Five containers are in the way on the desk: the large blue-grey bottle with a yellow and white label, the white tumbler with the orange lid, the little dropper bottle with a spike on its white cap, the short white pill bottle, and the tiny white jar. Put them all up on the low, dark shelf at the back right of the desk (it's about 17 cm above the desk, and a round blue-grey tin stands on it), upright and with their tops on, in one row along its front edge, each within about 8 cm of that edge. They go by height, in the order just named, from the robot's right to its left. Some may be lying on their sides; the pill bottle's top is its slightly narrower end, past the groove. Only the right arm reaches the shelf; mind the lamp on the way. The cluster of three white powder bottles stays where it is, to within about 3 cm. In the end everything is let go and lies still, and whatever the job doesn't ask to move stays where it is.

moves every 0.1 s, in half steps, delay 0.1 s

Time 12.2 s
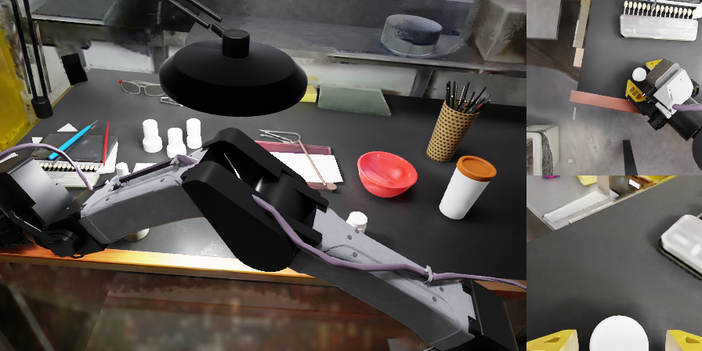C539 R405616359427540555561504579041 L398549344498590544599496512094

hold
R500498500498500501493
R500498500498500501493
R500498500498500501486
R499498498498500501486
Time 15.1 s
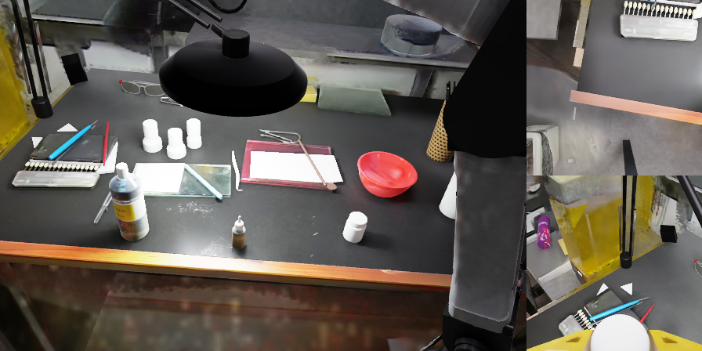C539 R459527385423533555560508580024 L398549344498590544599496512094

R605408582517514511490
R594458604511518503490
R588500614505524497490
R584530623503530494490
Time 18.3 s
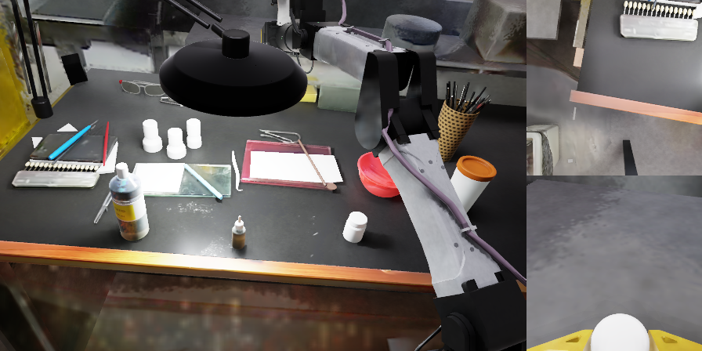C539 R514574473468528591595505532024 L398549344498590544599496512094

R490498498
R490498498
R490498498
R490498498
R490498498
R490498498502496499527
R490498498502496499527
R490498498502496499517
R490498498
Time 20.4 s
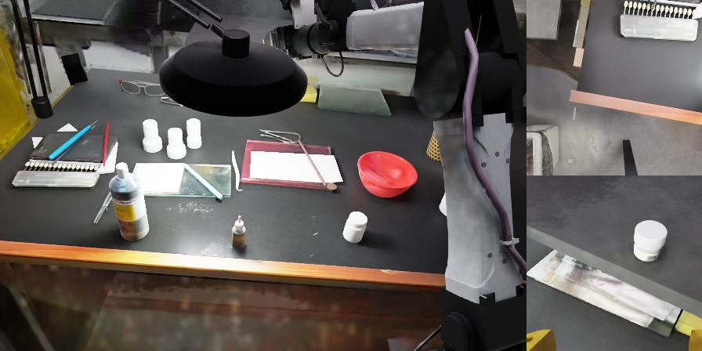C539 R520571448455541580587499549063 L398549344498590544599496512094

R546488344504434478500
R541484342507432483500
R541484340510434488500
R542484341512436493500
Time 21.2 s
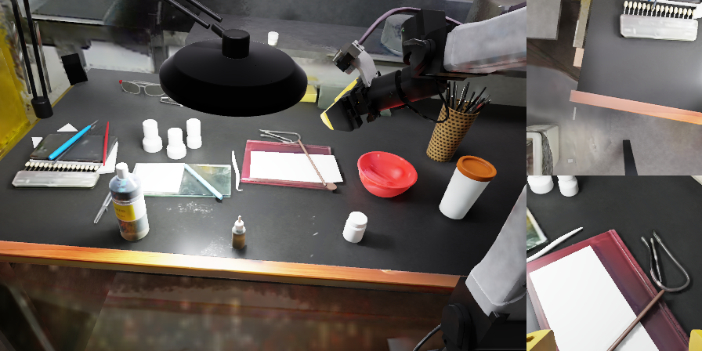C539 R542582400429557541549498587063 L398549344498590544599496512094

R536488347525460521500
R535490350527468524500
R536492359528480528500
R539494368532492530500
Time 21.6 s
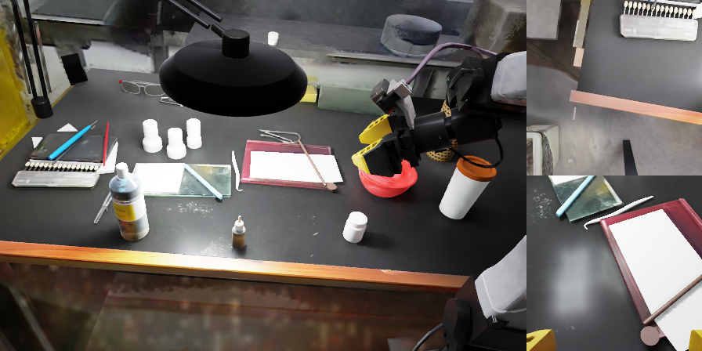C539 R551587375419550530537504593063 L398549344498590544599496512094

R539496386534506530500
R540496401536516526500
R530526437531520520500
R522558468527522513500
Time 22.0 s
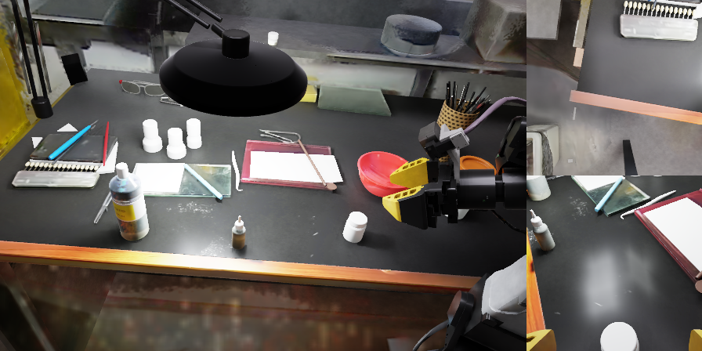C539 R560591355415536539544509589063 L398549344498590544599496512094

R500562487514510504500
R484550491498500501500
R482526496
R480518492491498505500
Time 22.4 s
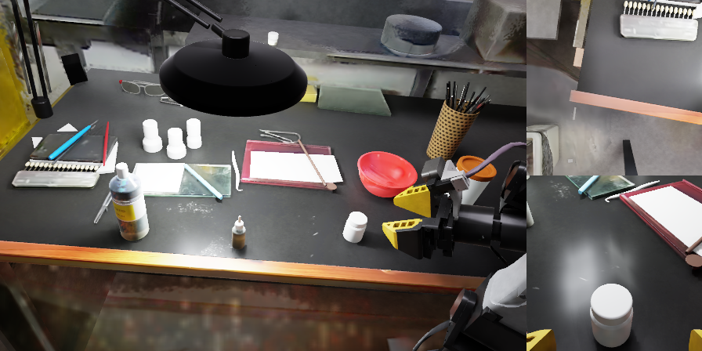C539 R562601354417533546549499587063 L398549344498590544599496512094

R488508490492502506500
R494498492493504508500
R496496493497504506500
R496496493497504506500
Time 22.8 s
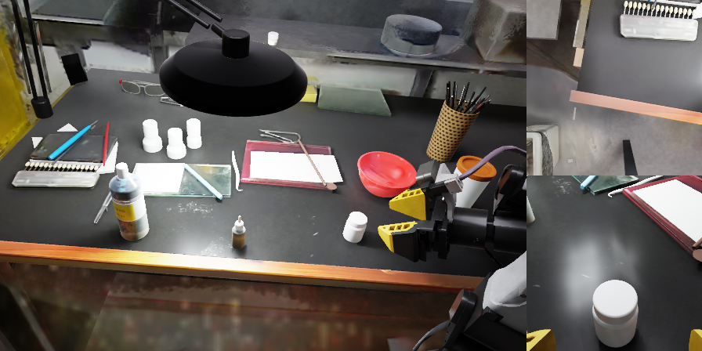C539 R561603354417533545548502588063 L398549344498590544599496512094

R494496494498504505500
R494496492498502505500
R494496492498502505500
R494494494
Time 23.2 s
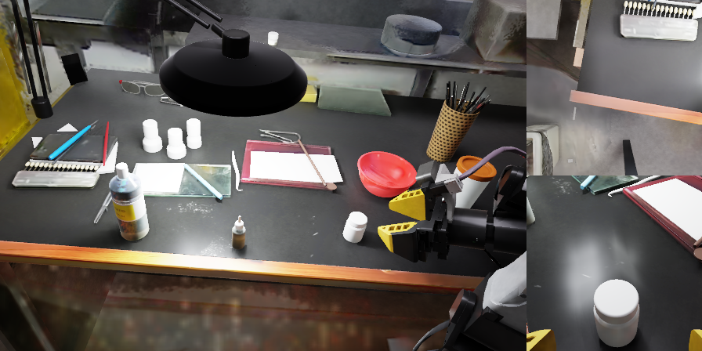C539 R561603353417533545549503587063 L398549344498590544599496512094

R495494496
R494494494
R496494493
R497494495
R495494496
R494494494
R495494496
R487496500505500504500
R477498508507498505500
R471504504502500508500
R468508499495500512500
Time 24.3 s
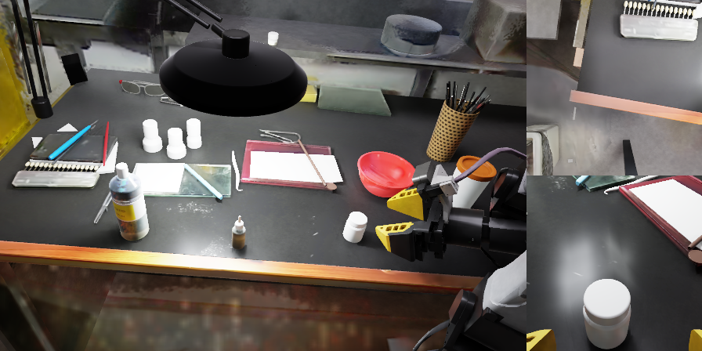C539 R560604355418533546548497588063 L398549344498590544599496512094

R470514495488502511500
R471518497487504509500
R473520496485504510500
R472522494482504512500
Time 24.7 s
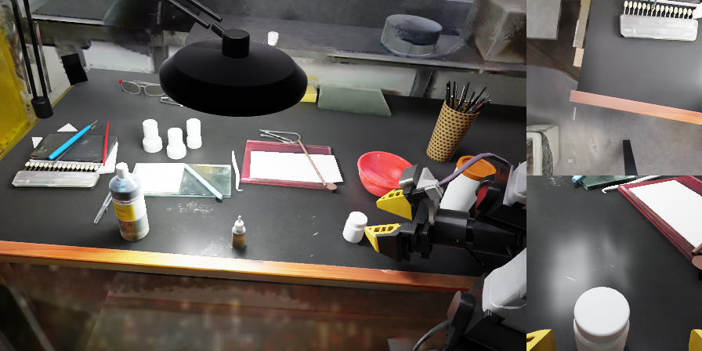C539 R557607358418533547548494588063 L398549344498590544599496512094

R474520494483504511500
R474518494484504508500
R474518494484502508500
R476520493486502508500
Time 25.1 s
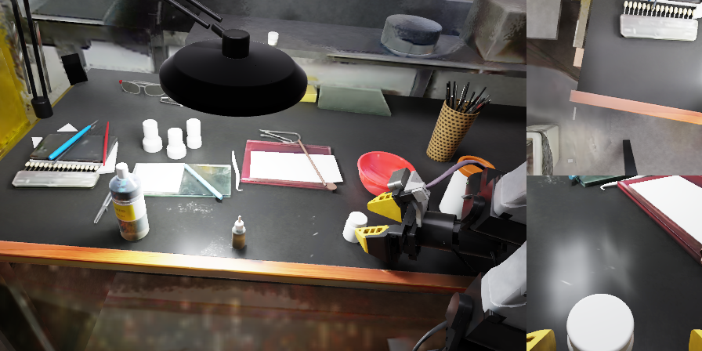C539 R554610359418532547548496587063 L398549344498590544599496512094

R479518491486502508493
R482514487486502508493
R484510488489502508489
R486506487492500506493
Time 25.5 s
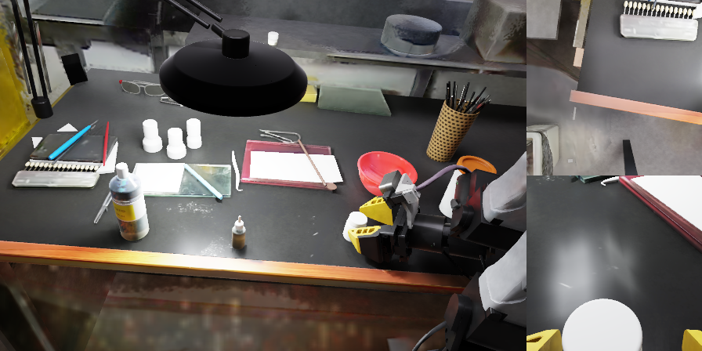C539 R552613360418532547549499587055 L398549344498590544599496512094

R491504487492502506500
R496498488494502506500
R498498488494502506500
R496498488496500505500
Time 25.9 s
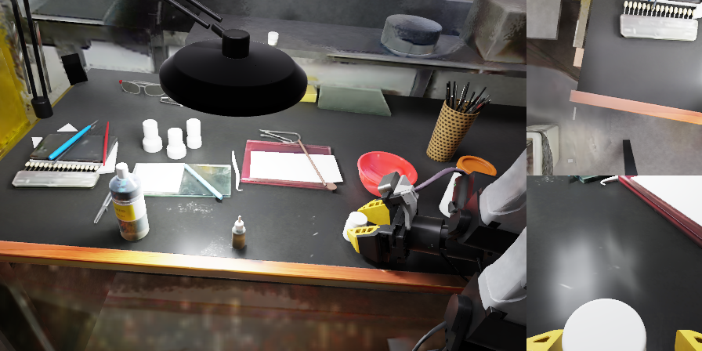C539 R551614360418532547550502587050 L398549344498590544599496512094

R497496490
R497496490
R497496490
R496494493
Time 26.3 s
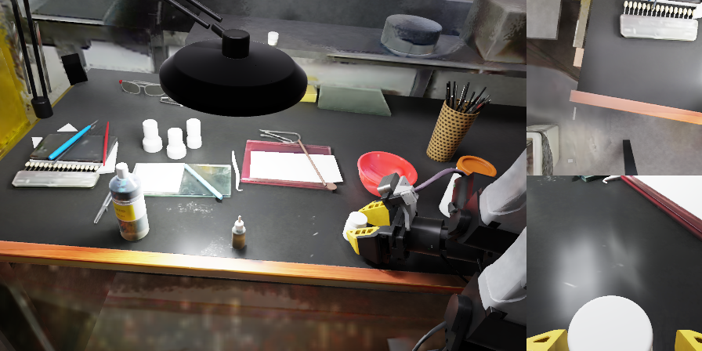C539 R551614359417532546550503587050 L398549344498590544599496512094

R496494493
R496494493
R498494492
R498494492
R496494493
R496494493
R497494495
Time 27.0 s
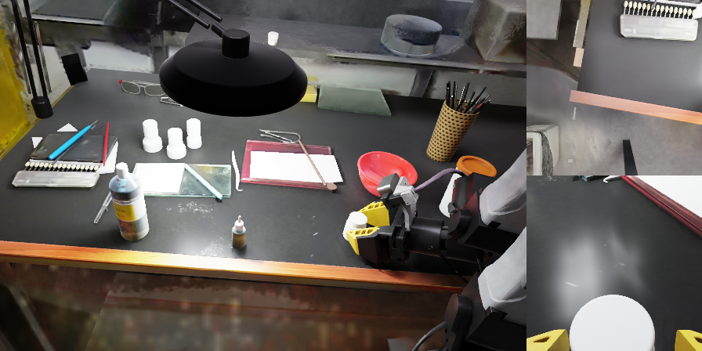C539 R551614359417532546550504587050 L398549344498590544599496512094

R497494495
R497494495502500504493
R499494494502500504493
R498494492499500503486
R495494491497500504486
R495494491500500504486
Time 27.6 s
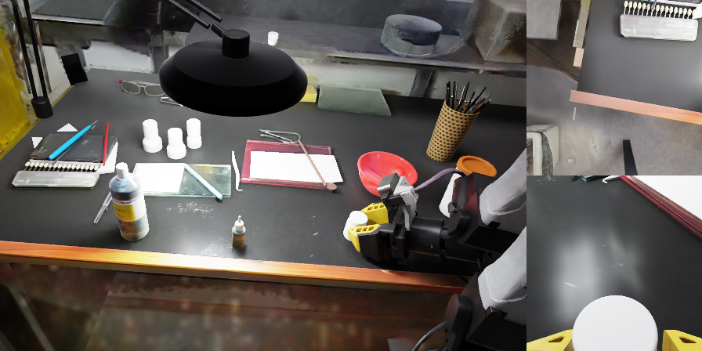C539 R551614359417532546550504587036 L398549344498590544599496512094

R497494495502500504486
R498494492499500503493
R497496490497500504493
R502470508509500500493
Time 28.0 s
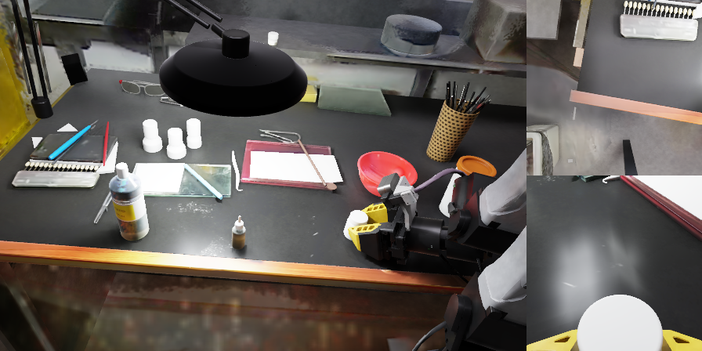C539 R551614359417532546550503587033 L398549344498590544599496512094

R507444526520500496490
R502426524514498497490
R494420519506498499490
R482416560501498497490
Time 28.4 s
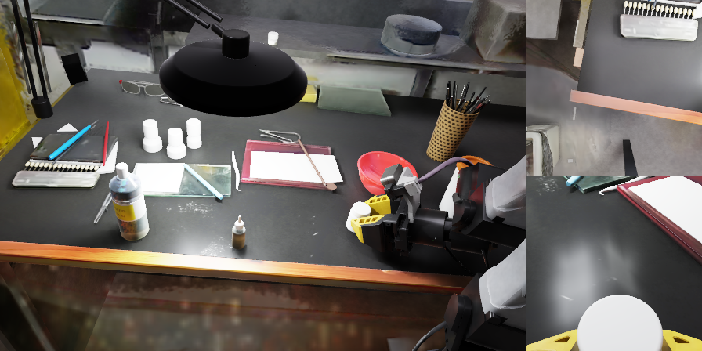C539 R551609360418532546550502587033 L398549344498590544599496512094

R472414605501500497490
R465412639
R461420643495510503490
R460426642493518504490
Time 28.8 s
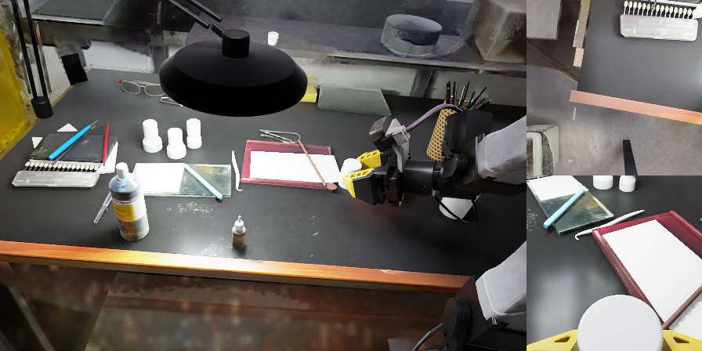C539 R546596377417533545547498588033 L398549344498590544599496512094

R463424642493524504490
R466424645491530505490
R471422649494532506490
R473426648494538506490
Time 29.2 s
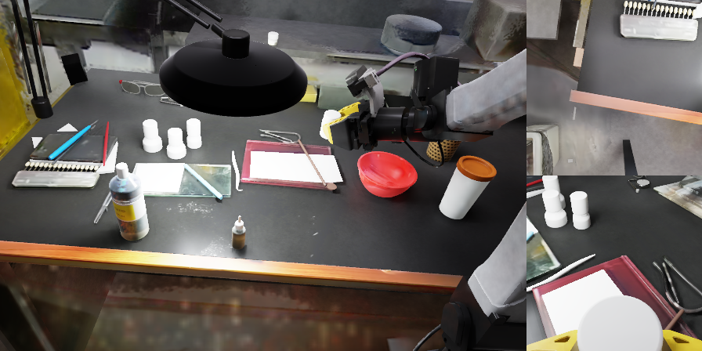C539 R539585401421533551554499584033 L398549344498590544599496512094

R473430646494540506490
R473432646494544506490
R475428649495548507490
R481428646497552506490
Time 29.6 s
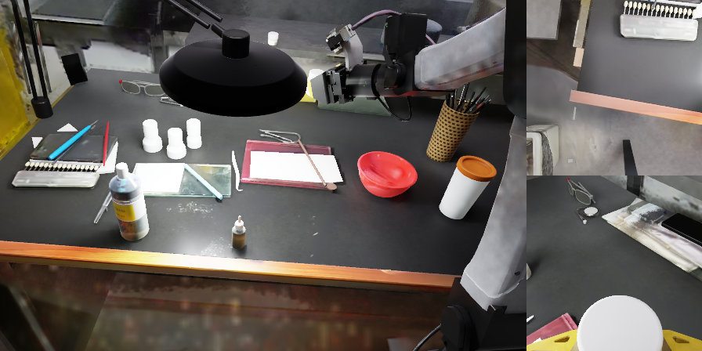C539 R533576425430534563567501574033 L398549344498590544599496512094

R486428644498556505490
R492432634500556504490
R497434626502556504490
R502440614505554504490
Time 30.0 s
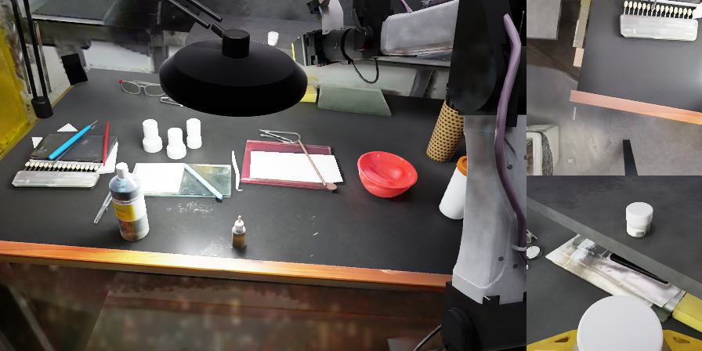C539 R528569447446535576582503556033 L398549344498590544599496512094

R505442604507552505490
R508452587508546507490
R507460573508542507490
R504474554508532507490
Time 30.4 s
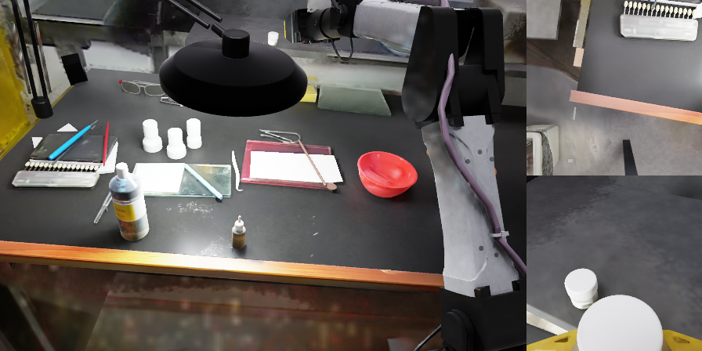C539 R527565464464534587593503537033 L398549344498590544599496512094

R500484543510524506490
R496496531507516505490
R493502524505510504490
R494516514502506504490
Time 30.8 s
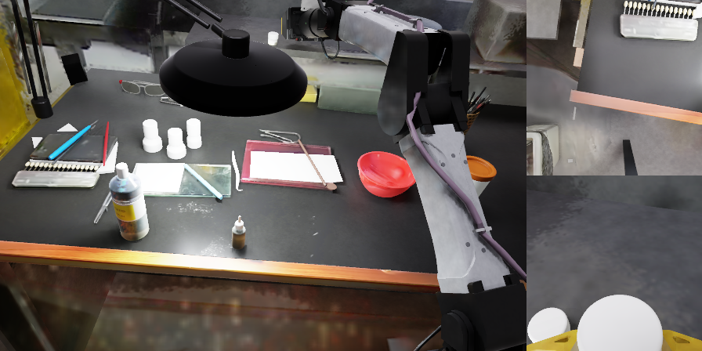C539 R526567471472532591596504528033 L398549344498590544599496512094

R494526510501504502490
R496508505
R496500497501502502490
R509512500498504501490
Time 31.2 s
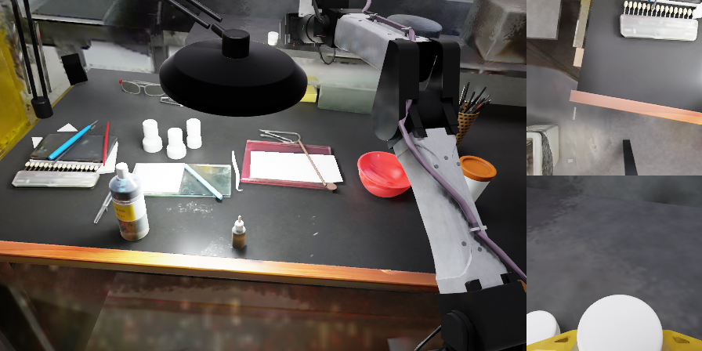C539 R526569473473531591596504527033 L398549344498590544599496512094

R520522503
R520514503
R514504501
R511500499
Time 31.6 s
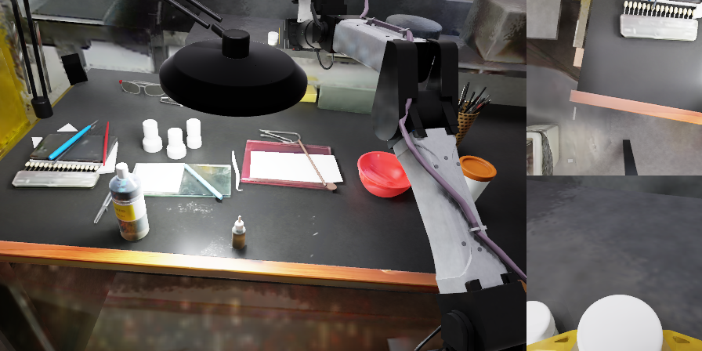C539 R526572474473531591596504527033 L398549344498590544599496512094

R513500500
R512500498
R513500500
R512500498
R512500498
R512500498
R512500498
R512500498
R512500498
R513502500
R512500498496502500522
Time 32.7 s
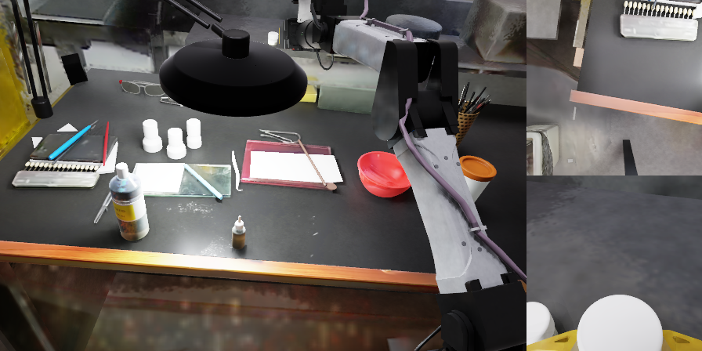C539 R526572474473531591596504527033 L398549344498590544599496512094

R512500498496502500522
R511496499498502501514
R504486500
R500486500
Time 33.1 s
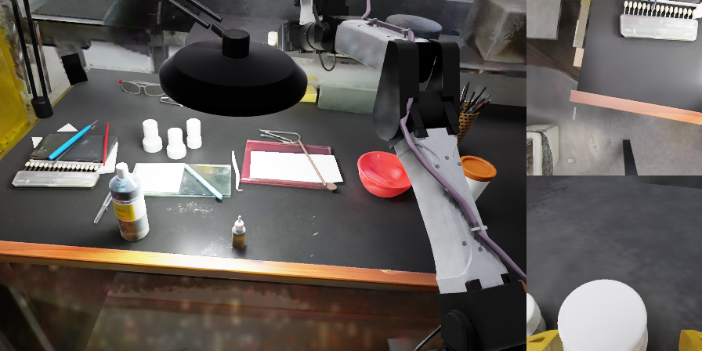C539 R528574473474533591596504526054 L398549344498590544599496512094

R500486500
R502446487508502502500
R506404474514502504500
R510392451514502504500
R516370437518500504500
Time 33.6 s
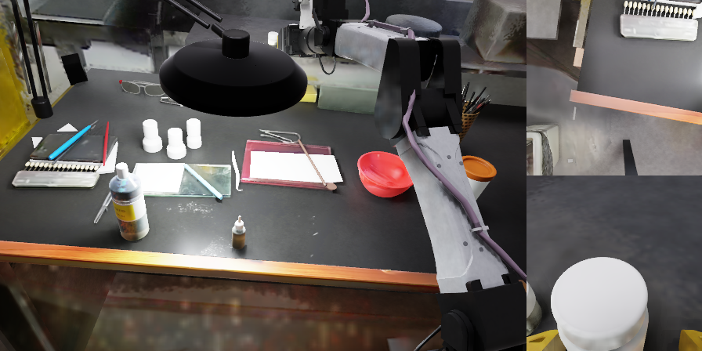C539 R528576472474535590596504526054 L398549344498590544599496512094

R514376416515492503493
R508398400511482503493
R502438385505470497495
R500468380503460494500
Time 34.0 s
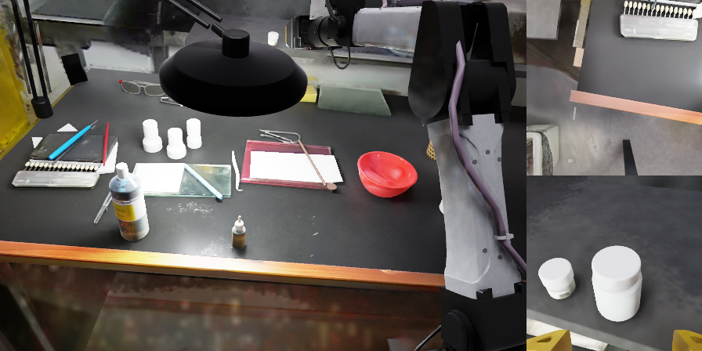C539 R530567459471534590595505529047 L398549344498590544599496512094

R500492368502454492500
R498500360505450493500
R496500352508448494500
R493496347513446495500
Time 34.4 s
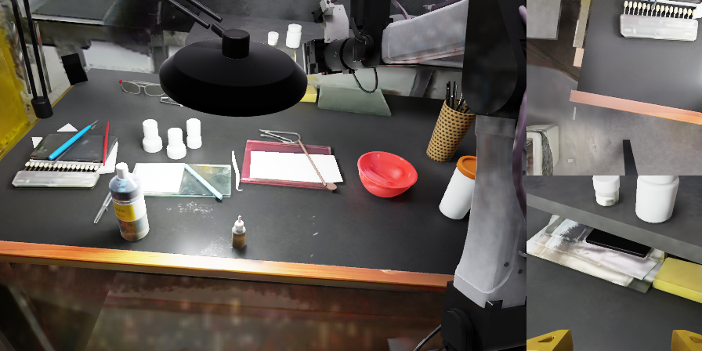C539 R534574438456540580588504547046 L398549344498590544599496512094

R487494344514444501500
R483496341514444504500
R473498340512444510500
R466498339512446514500
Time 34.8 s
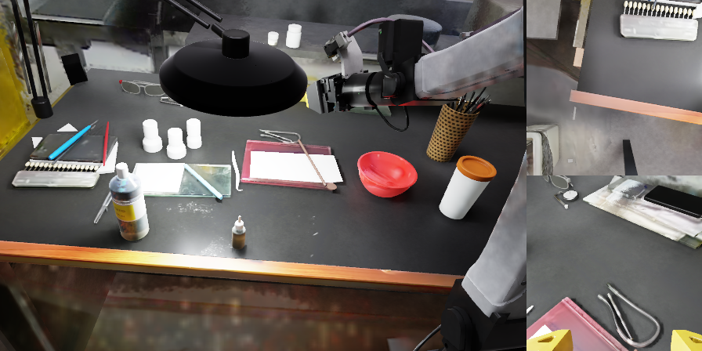C539 R535581413438540567575505566046 L398549344498590544599496512094

R451498336510444515500
R442500332510442515500
R439500335513444511500
R437502339515446510500
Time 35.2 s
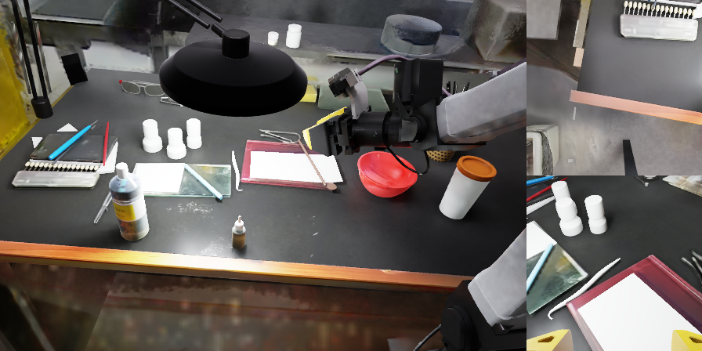C539 R531587388421536550557510582046 L398549344498590544599496512094

R434504342517446507500
R436510346519446506500
R435512353521444505500
R436516359522444504500
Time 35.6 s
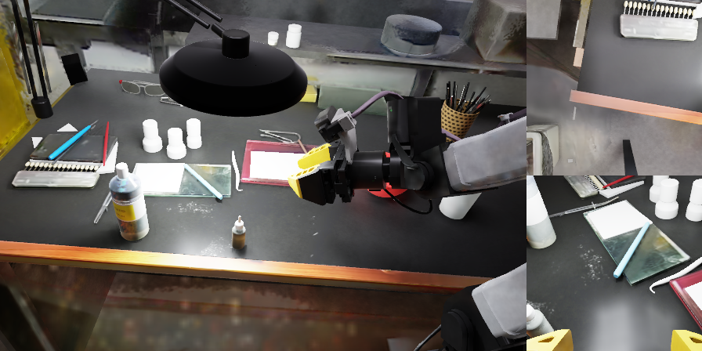C539 R521592363410532529534509594046 L398549344498590544599496512094

R445528405514460501500
R453540450508478498500
R461530491504490498500
R468518508
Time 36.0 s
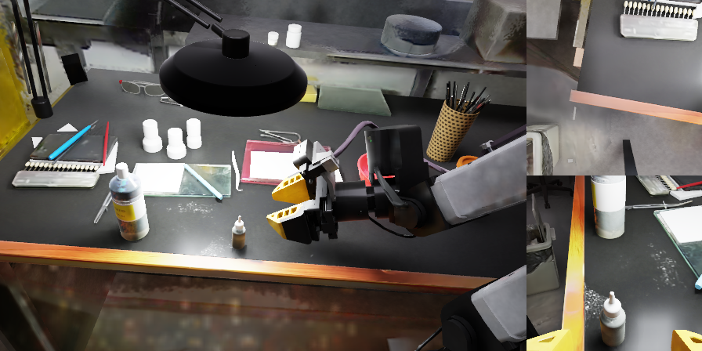C539 R512597349406530513514502599046 L398549344498590544599496512094

R488508507499500498500
R500504500497502499500
R501496502
R500494500
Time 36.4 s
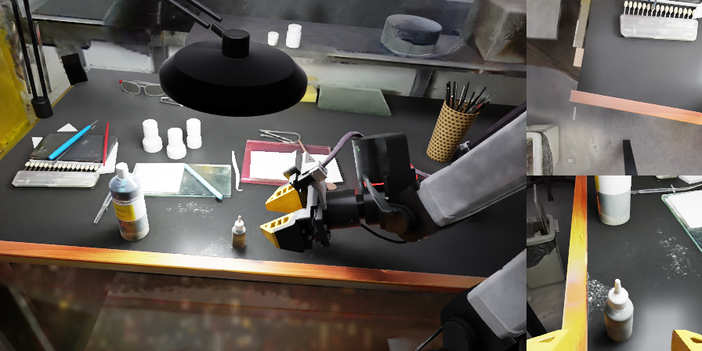C539 R511601349406533512514505599046 L398549344498590544599496512094

R500494500
R500494500
R498494501
R497494499
R497494499
R500494500
R500494500
R500494500
R497494499
R497494499
R497494499
R485504501503500501500
R470514500504500503500
R459524504501500502500
R455528506498500501500
R455526513
